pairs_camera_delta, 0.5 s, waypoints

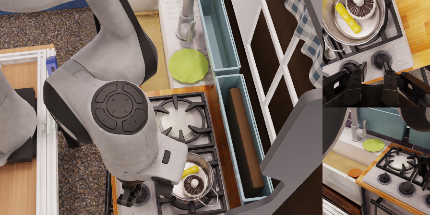R -46 143 787, 1 44 90, -26 87 -42, 30. Camera 803, 0 -48 -88

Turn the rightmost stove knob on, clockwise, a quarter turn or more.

position x=+0 y=+14 z=+0 rotation rx=-2.8 ry=-0.8 rz=+0.2 grip=+1
